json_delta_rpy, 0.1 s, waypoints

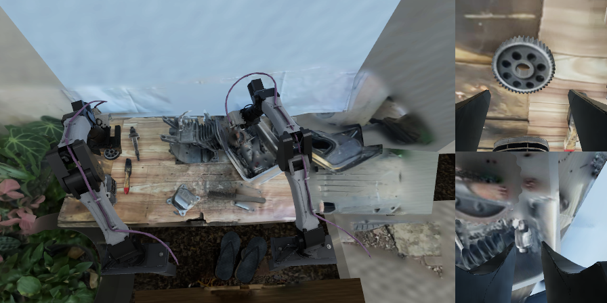R 538 -128 50, 15 45 -88, 85 39 35, 27. L 417 464 43, 24 0 -97, 7 -100 2, 86. Camera -122 -17 925, 50 -2 -86, -4 -100 0

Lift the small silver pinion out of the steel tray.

{"right": {"position": {"x": 0.3, "y": -1.6, "z": -12.6}, "rotation": {"roll": -0.7, "pitch": 1.4, "yaw": -0.5}}, "left": {"position": {"x": 13.1, "y": 5.4, "z": 38.8}, "rotation": {"roll": 2.0, "pitch": -5.0, "yaw": 0.2}, "grip": 1.00}}
